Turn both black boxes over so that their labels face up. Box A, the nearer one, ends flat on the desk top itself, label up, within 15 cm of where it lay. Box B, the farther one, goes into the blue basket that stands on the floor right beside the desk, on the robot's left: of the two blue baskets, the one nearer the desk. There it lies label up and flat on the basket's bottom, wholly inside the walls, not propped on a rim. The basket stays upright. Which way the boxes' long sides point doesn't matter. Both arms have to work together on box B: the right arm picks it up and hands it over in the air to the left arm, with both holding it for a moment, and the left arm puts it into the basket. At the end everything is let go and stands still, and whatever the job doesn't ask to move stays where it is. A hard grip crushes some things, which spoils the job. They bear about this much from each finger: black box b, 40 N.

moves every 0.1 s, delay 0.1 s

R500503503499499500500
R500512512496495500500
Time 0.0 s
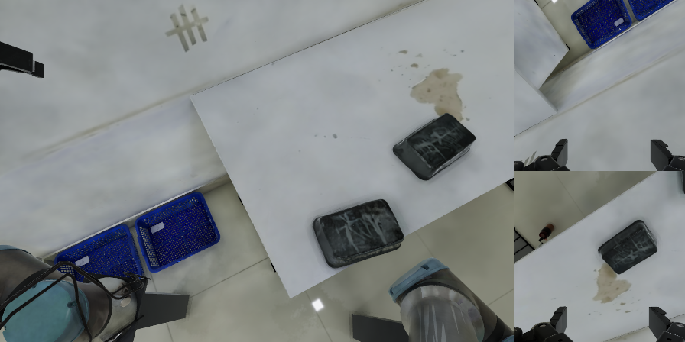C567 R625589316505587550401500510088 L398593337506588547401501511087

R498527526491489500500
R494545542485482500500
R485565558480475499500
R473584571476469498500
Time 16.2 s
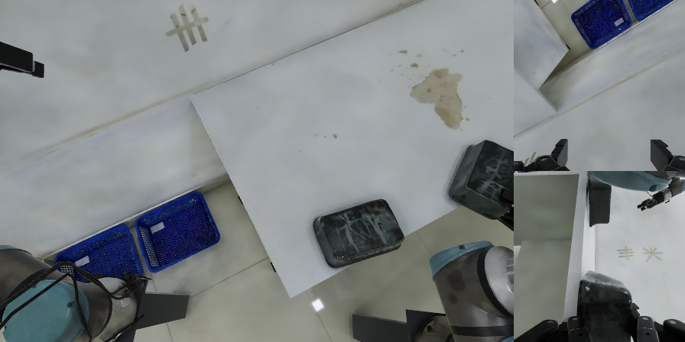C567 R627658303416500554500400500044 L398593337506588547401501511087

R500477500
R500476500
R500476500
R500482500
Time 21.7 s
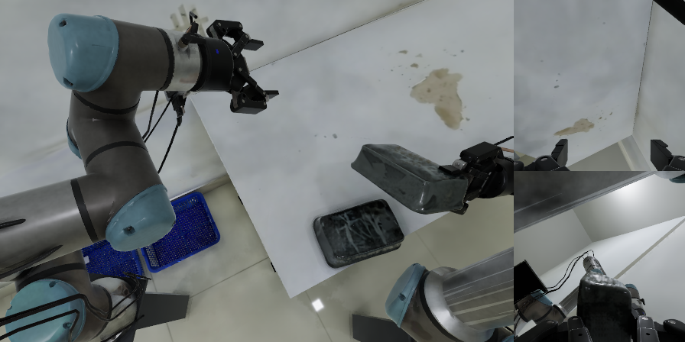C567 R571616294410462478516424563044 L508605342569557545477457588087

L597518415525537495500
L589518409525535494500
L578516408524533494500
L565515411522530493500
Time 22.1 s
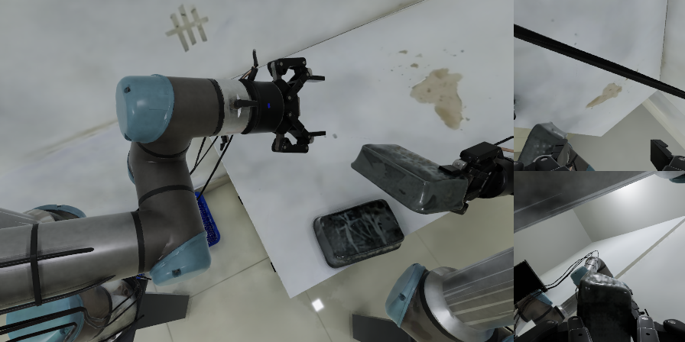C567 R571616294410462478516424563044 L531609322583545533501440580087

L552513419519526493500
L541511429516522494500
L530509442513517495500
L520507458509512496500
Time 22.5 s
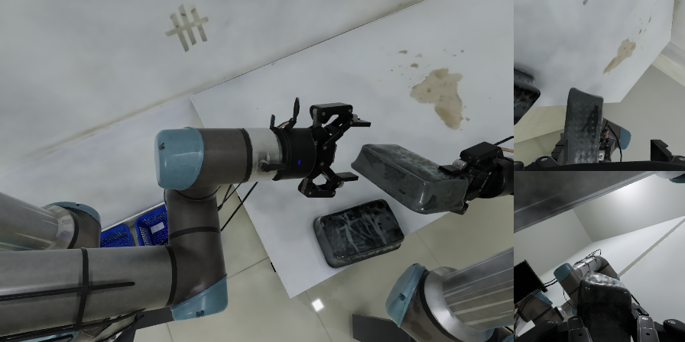C567 R571616294410462478516424563044 L544612304591537521513428568087

L512505472506508498500
L507503484503505499500
L504502491502503499500
L502501496
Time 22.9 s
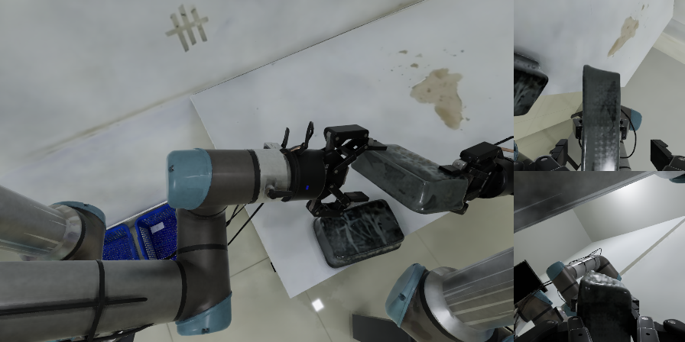C567 R571616294410462478516424563044 L547613297593534517516425564087

L501501498
hold
hold
hold
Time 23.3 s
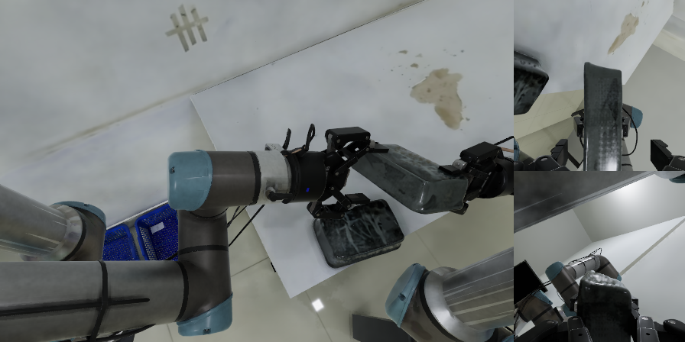C567 R571616294410462478516424563044 L547613297593533516516424563087

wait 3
L505502501
L510504502
L510504502
L513504502
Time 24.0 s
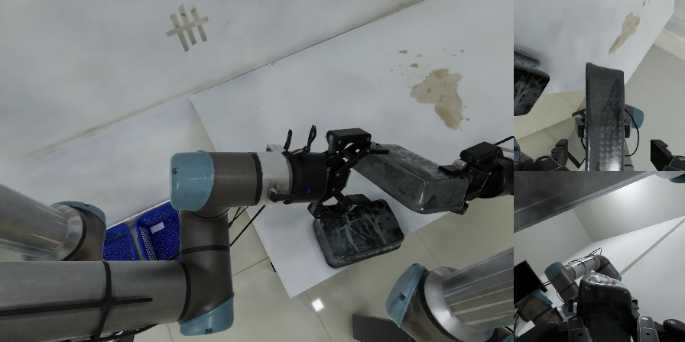C567 R571616294410462478516424563044 L548614297593534516516424563087

L514504502
L514504502
L514504503
L513504503
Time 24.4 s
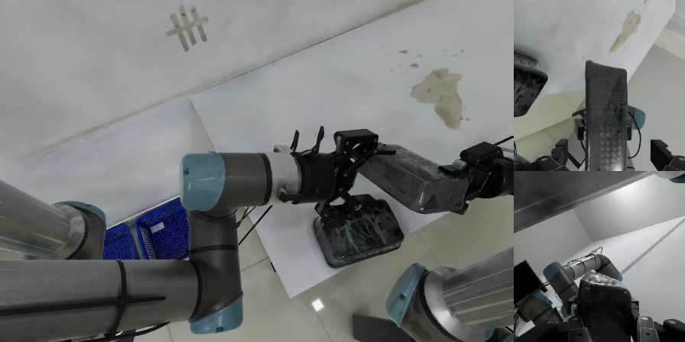C567 R571616294410462478516424563044 L551615297593534516516424563087

L513503503
L511503503
L510502502
L509502502
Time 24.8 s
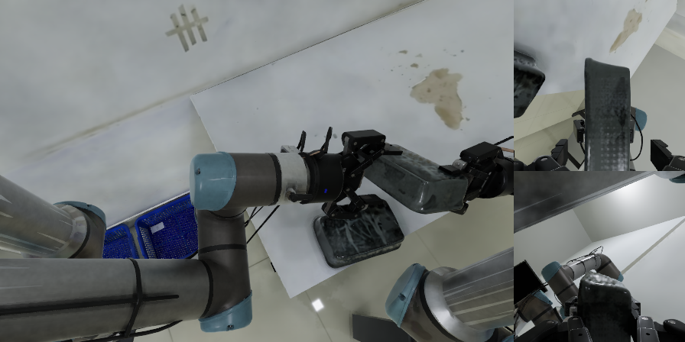C567 R571616294410462478516424563044 L554616298593534516516424563087

L509502502
L508502502
L508502502
L507501502
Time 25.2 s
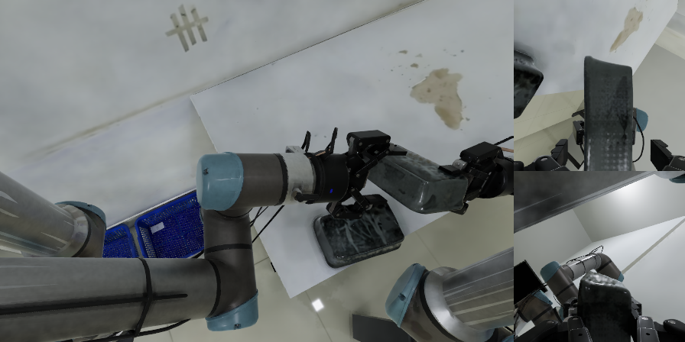C567 R571616294410462478516424563044 L556617298593534516516424563087

L506501502
L505500502
L505500502
L504500502
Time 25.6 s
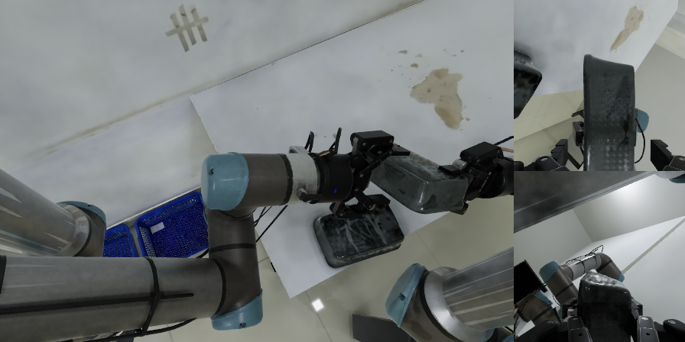C567 R571616294410462478516424563044 L557617298593534516516424563087

L504500502
L504500502
L504500502
L504501502
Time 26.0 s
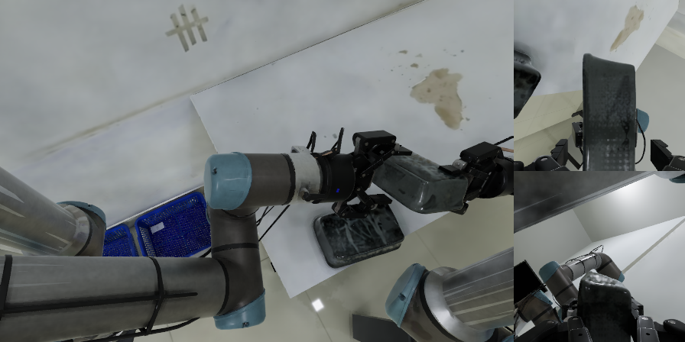C567 R571616294410462478516424563044 L558618298593534516516424563087

L504501501
L504501501
L504500501
L504500501
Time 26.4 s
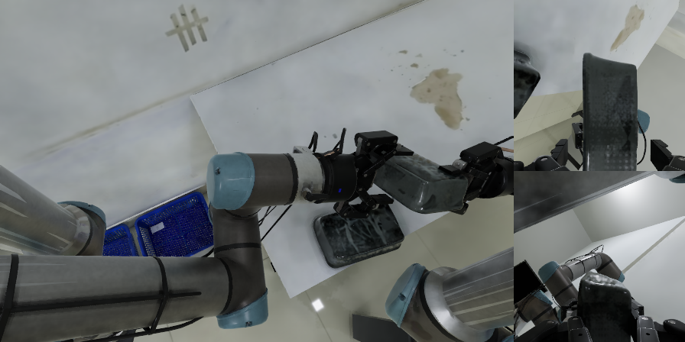C567 R571616294410462478516424563044 L559618298593534516516424563087

L504500501
L503500501
L502499501
L501499501
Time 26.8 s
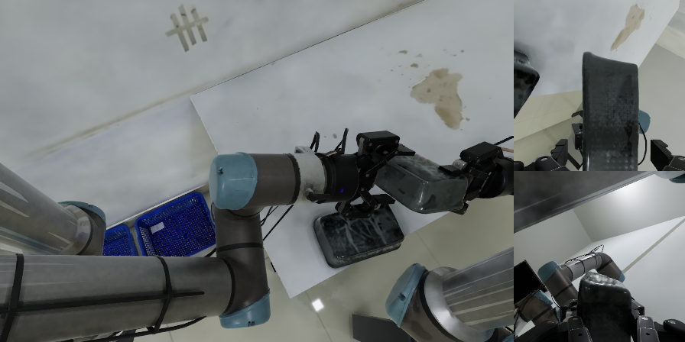C567 R571616294410462478516424563044 L560618299593534516516424563087

hold
hold
L501498502500499500460
L501498502500499500460
L500499502500499500460
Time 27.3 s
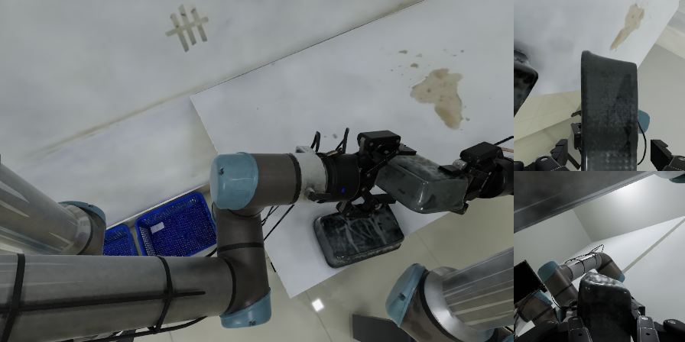C567 R571616294410462478516424563044 L560618299593533516516424563087

hold
L500499500500500500460
L500500500500500500460
L500499500500500500460
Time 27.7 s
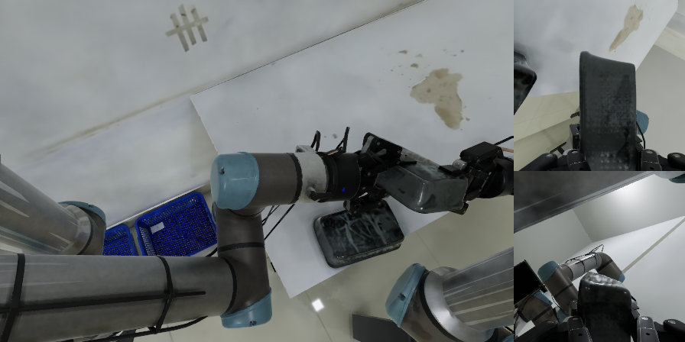C567 R571616294410462478516424563044 L560618299593533517516424563047

L500499500500500500460
R500500500500500500460 L500499500500500500460
R500500500500500500460 L500499500500500500460
R500500500500500500460 L500499500500500500460
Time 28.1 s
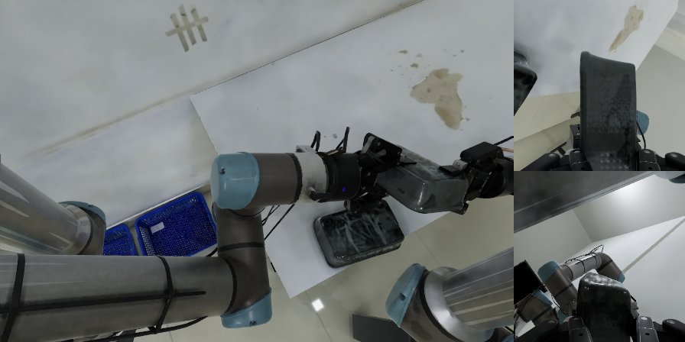C567 R571616294410462478516424563043 L560618299593534517516424563044

hold
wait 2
R500500500500500500540
R500500500500500500540
R500500500500500500540
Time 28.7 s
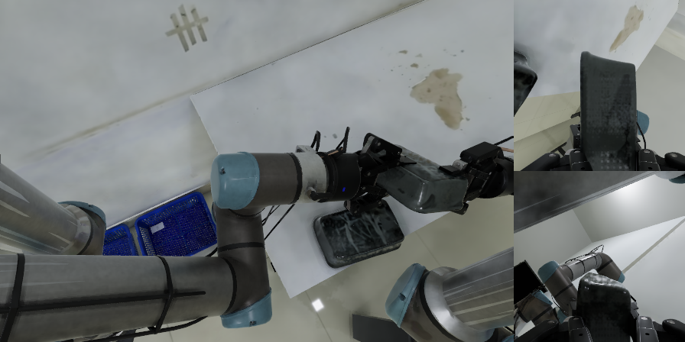C567 R571616294410462478516424563043 L560618299593534517516424563043

R501500500500500500540
R506503502500500500539
R511505503500500500522
R516507504500500500507
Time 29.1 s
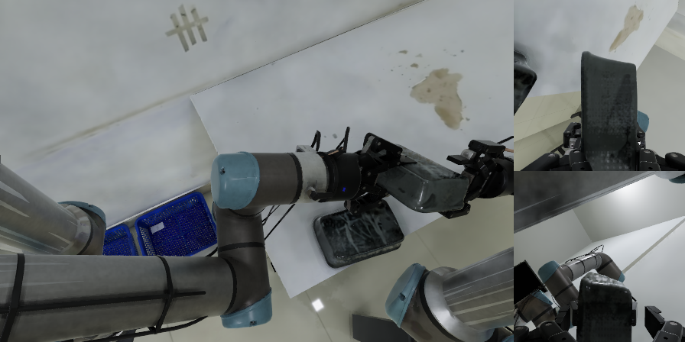C567 R571616294410462478516424563083 L560618299593534517516424563044

R519508505500500500505
R516506504
R516506504
R515506503
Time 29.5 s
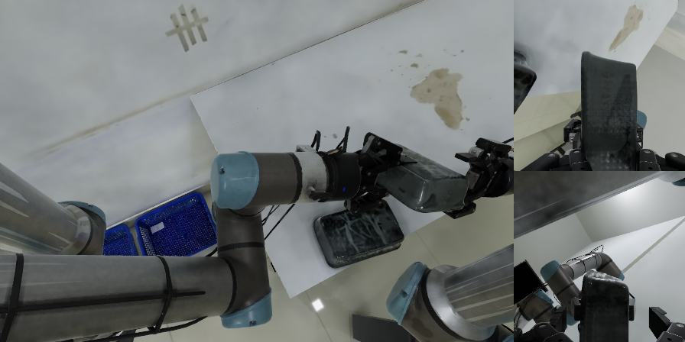C567 R575618295410462478516424564088 L560618299593533517516424563044

R514505503
R514503503
R513501503
R513499503
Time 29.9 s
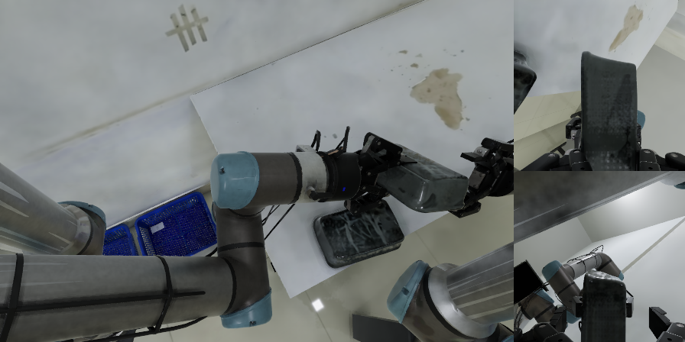C567 R579619296410462478516424564088 L560618299593533517516424563044

R511498503
R509492503
R508487502
R506482501
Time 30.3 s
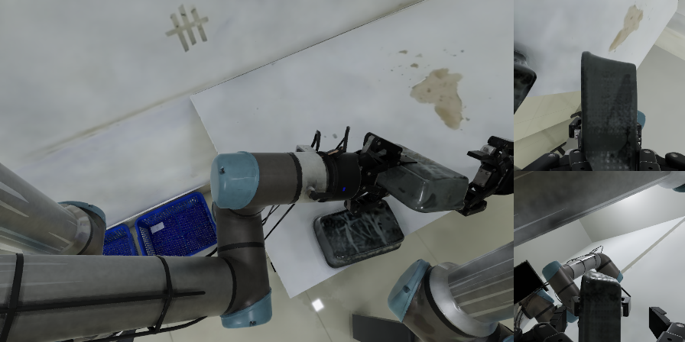C567 R581618297410462478516424564088 L560618299593533517516424563044

R504479501
R502483500
R501488500
R501492500
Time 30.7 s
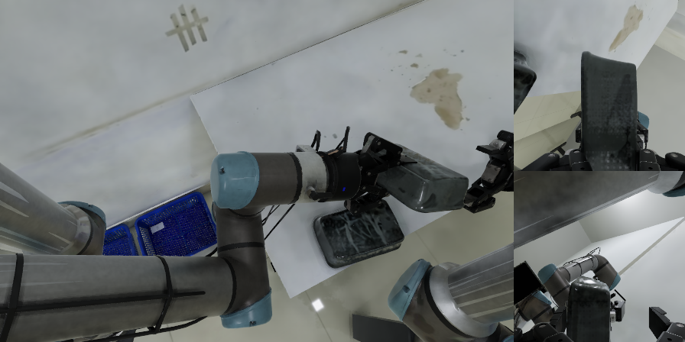C567 R582614297410462478516425564088 L560618299593533517516424563044

R500496500
R500497500
hold
hold
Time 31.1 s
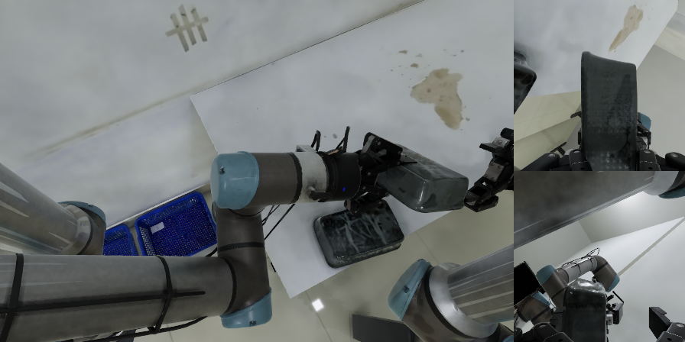C567 R582612297410462478516425564088 L560618299593533517516424563044

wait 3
L496501505500500501490
L483503518502499504490
L463507539505498509490
L438510560509496515490
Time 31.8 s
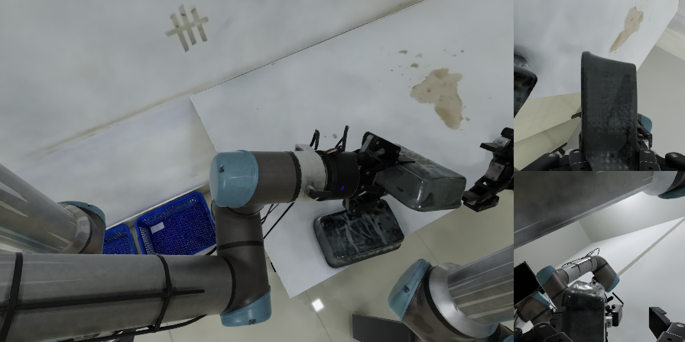C567 R582612297410462478516424564088 L558619302592535517517424563044

L409516579511495520490
L422514565509496517490
L399519570509496521490
L377524569508496524490
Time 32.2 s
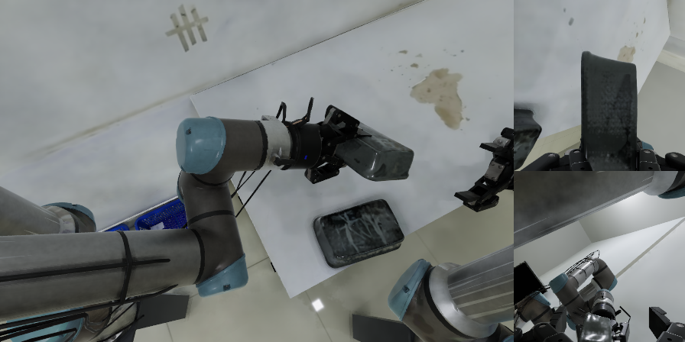C567 R582612297410462478516424563088 L540622318585547524527422557044

L397520554506497520490
L374526552505497523490
L405520535503498516490
L382526531501498519490
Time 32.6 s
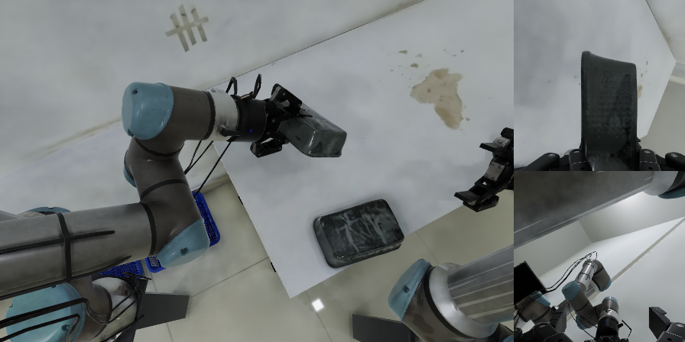C567 R582612297410462478516424563088 L512628333574560529539426554044

L363532522499499521490
L386527514499499517490
L374531504497499518490
L372533491495500517490
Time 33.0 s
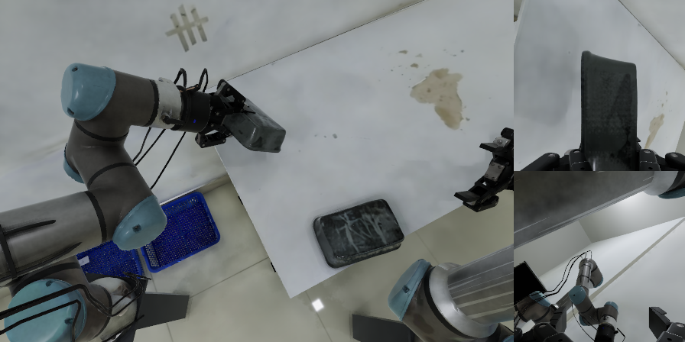C567 R582612297410462478516424563088 L483635338564571530550433555044

L399527490496500513490
L399528481495500512490
L408527476494500511490
L417525473494500509490
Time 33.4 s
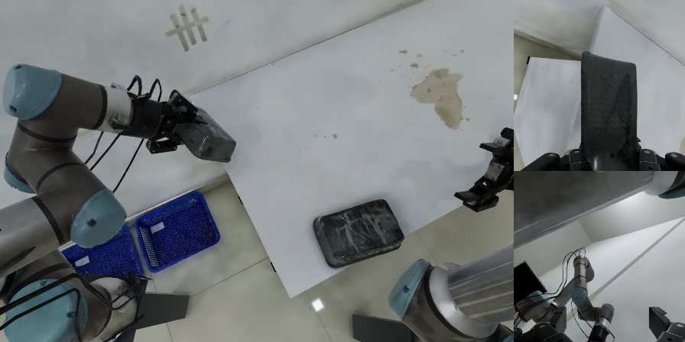C567 R582612297410462478516424563088 L457642335555579527557441557044

L434520476495500507490
L456514482496500504490
L474508489498500502490
L487504494
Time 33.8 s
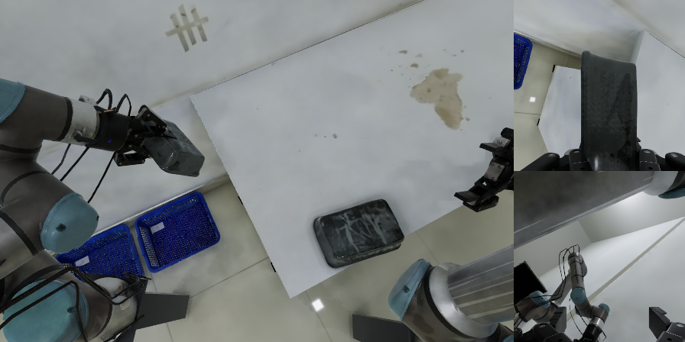C567 R582612297410462478516424564088 L442646330550583523560447560044

L494502497
L497501499
hold
hold
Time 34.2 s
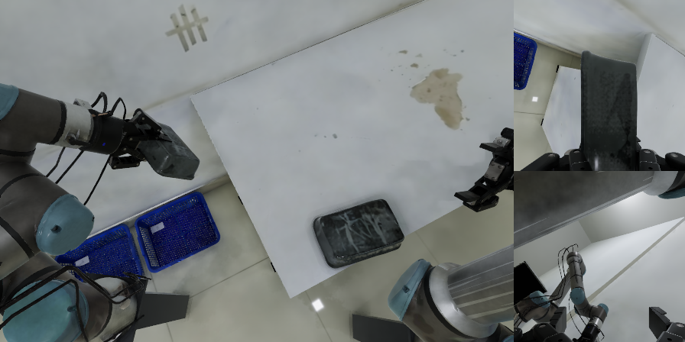C567 R582612297410462478516424564088 L441647329550583523560447560044

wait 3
L501501501
L501507503499500502490
L502516507497500505490
L502528512495500508490
L503541517493500510490
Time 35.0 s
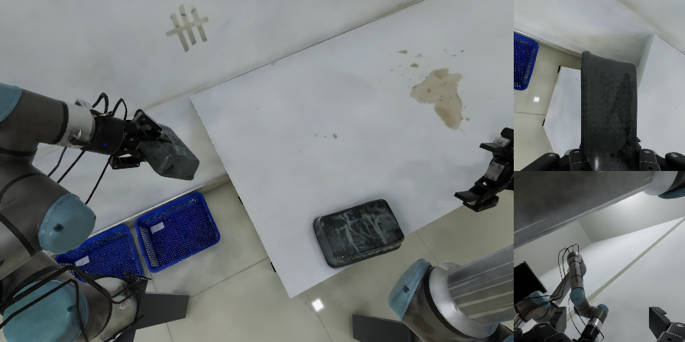C567 R582612297410462478516424564088 L441649330548585522561449561044

L503554521491500513490
L502568523489501516490
L500581524487501519490
L497593522486502521490
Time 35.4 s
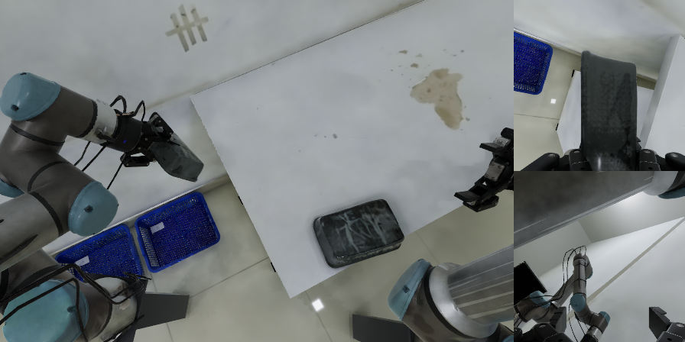C567 R582612297410462478516424564088 L441663335538591515567462564044

L494605519484503523490
L489615514483503525490
L483624508482504527490
L477631500482505528490
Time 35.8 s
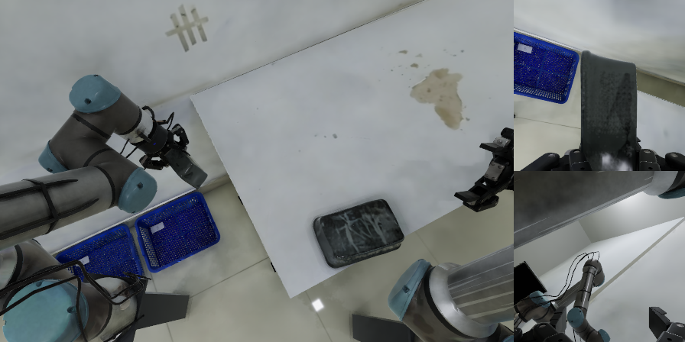C567 R582612297410462478516424564088 L439689339520598501573485566044

L480602498486505521490
L475605491486505522490
L468608483486506522490
L460618475484507525490
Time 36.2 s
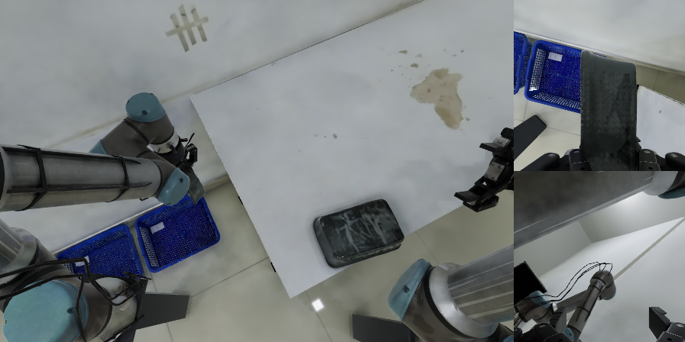C567 R582612297410462478516424564088 L434716338500599488576508564044

L466593478487506520490
L460596471486507521490
L453596464486508521490
L445601456485509522490
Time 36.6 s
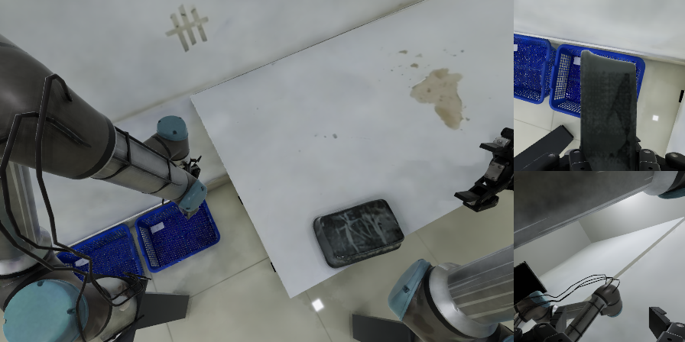C567 R582612297410462478516424564088 L425740332481595476576530557044

L438602449484510523490
L450577459487507518490
L448572456488507517490
L447565455488507516490
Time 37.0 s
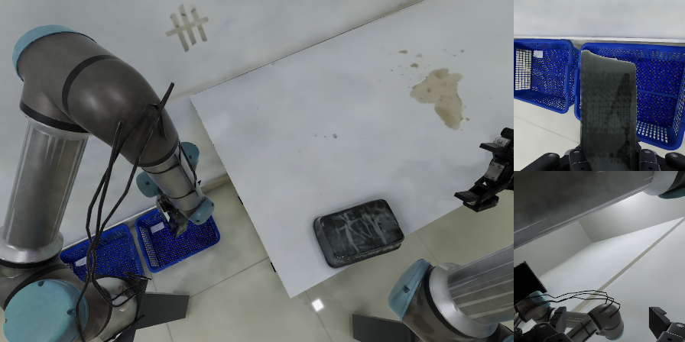C567 R582612297410462478516424564088 L411762321463587467573549547044

L444562453488508516490
L444557453488508515490
L449549456490507514490
L457539463492506511490
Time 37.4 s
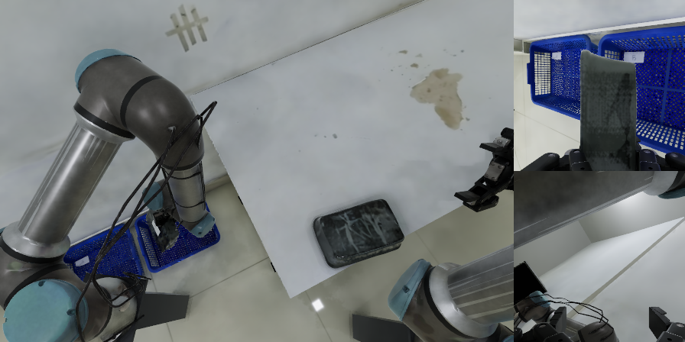C567 R582612297410462478516424564088 L398777310450578462569562538044

L468528473494504508490
L479518482496503505490
L488510490498502503490
L494505495
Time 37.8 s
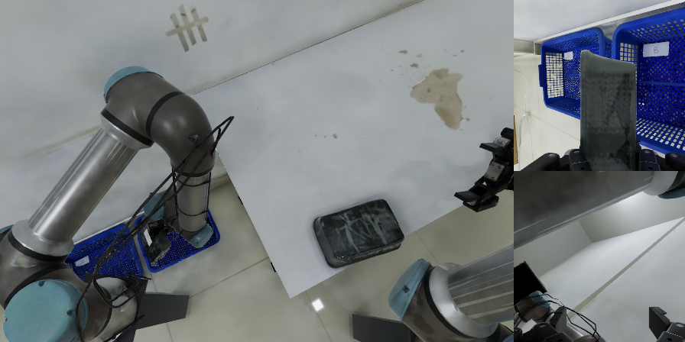C567 R582612297410462478516424564088 L391783304444573460566568532044

L497503498
hold
hold
hold
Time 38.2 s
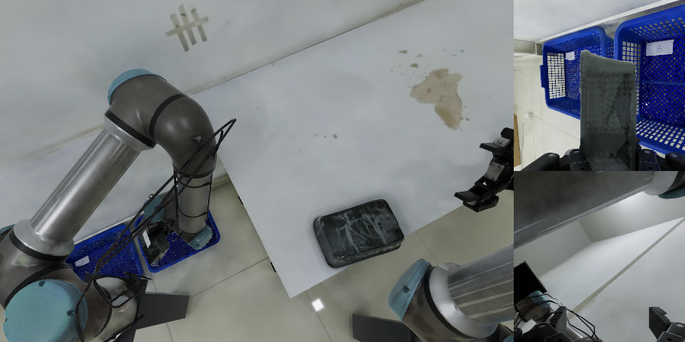C567 R582612297410462478516424564088 L390784303443572460565569532044

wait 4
L500505501
L499510502
L498515503500499500490
L498519504
L497521505500498500490
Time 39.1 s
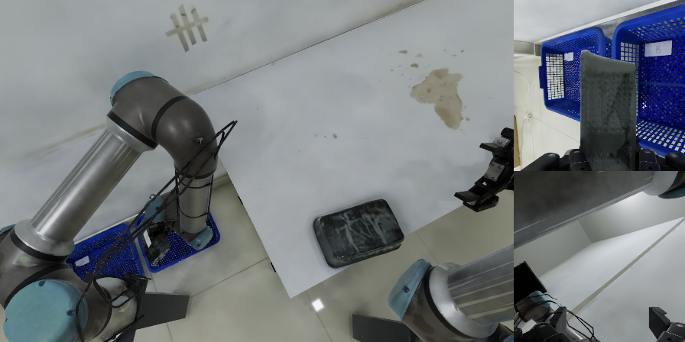C567 R582612297410462478516424563088 L390787304443572460565569532044

L497522505
L497522505500497500490
L497522505
L498522505
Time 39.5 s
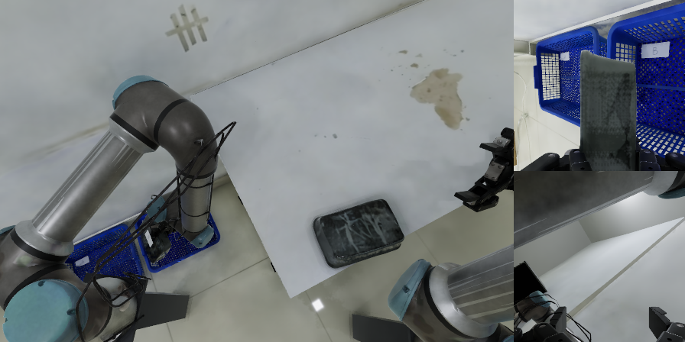C567 R582612297410462478516424563088 L390792305444572459565569533044

L498522505501498500490
L498522504
L498522504501498500490
L498523504
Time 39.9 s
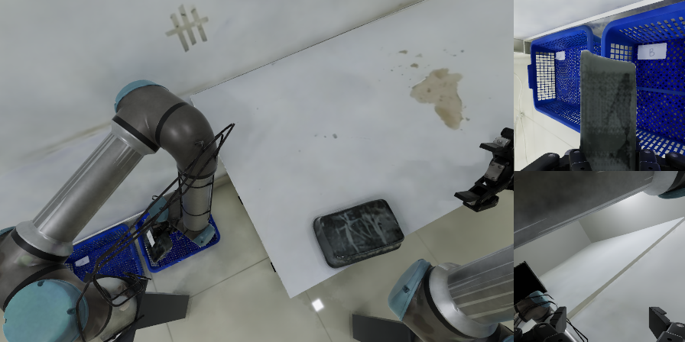C567 R582612297410462478516424563088 L389797307445572459564569534044

L498523505501497500490
L498523505501497499490
L498523505501497499490
L498522504501497499490
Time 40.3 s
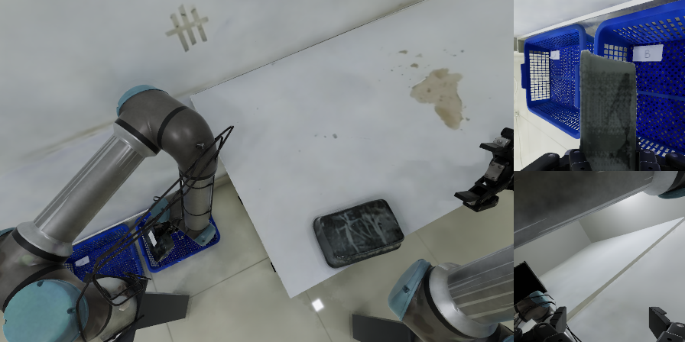C567 R582612297410462478516424563088 L389803308446573458564568536044

L498522504
L498522504500497499490
L498523504
L498523504500497499490
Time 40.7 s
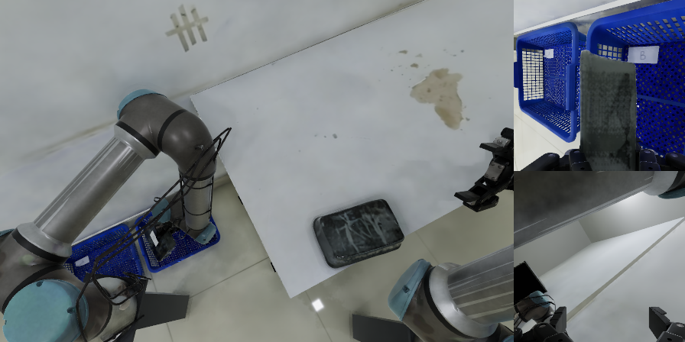C567 R582612297410462478516424563088 L389808309447574458563567538044

L498523504
L498523504501497499490
L498523503
L498522503
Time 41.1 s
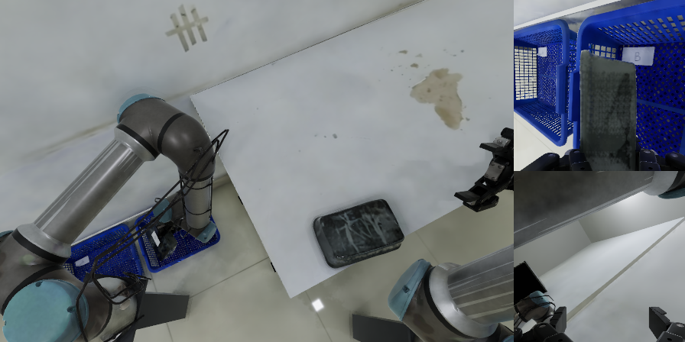C567 R582612297410462478516424563088 L388814310448574457563567540044

L498522503501497499490
L499517503
L499516502
L499515502
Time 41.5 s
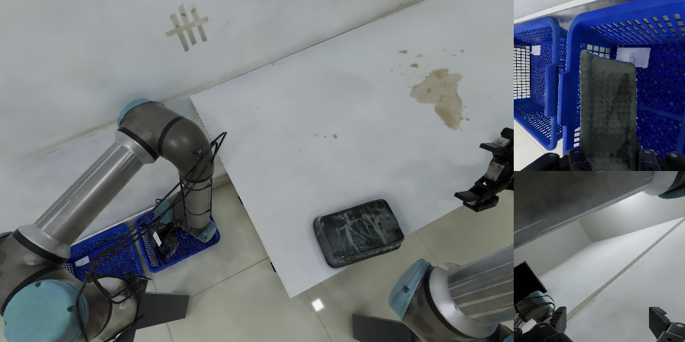C567 R582612297410462478516424563088 L388819311450575457563566541044

L499514502501498500490
L498514502
L498513501
L498513501500498499490
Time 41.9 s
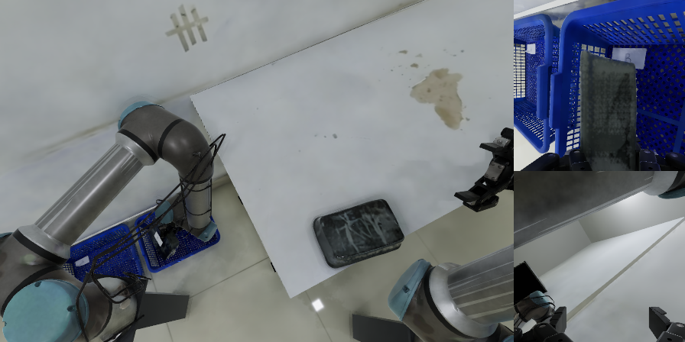C567 R582612297410462478516424563088 L388822312450575457562566543044

L498511501
L498510501
L499509501
L499509501500499500490
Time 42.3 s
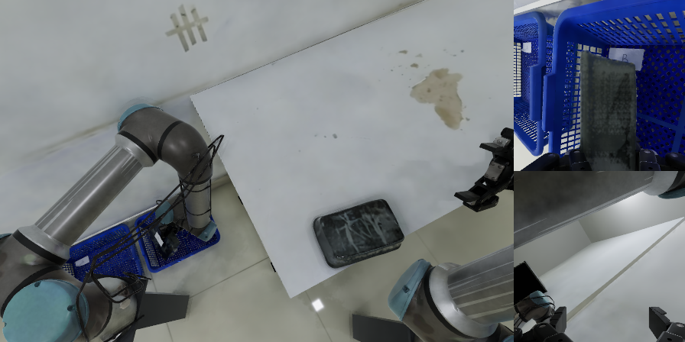C567 R582612297410462478516424563088 L387825312451575456562565543044

L499508500
L499508500501499500490
L499507500
L499505500
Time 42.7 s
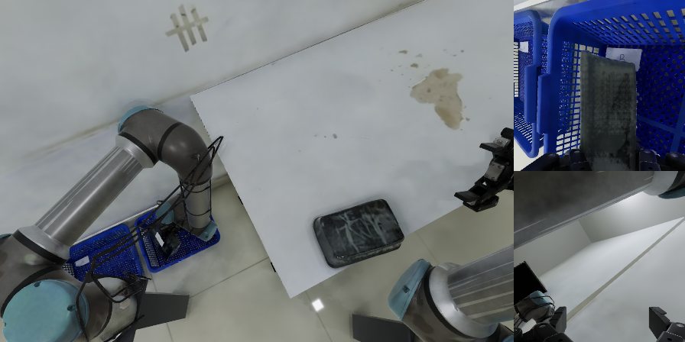C567 R582612297410462478516424563088 L387827312451576456562565544044

L499505501
L499504501
L499504501500499499490
L499504500
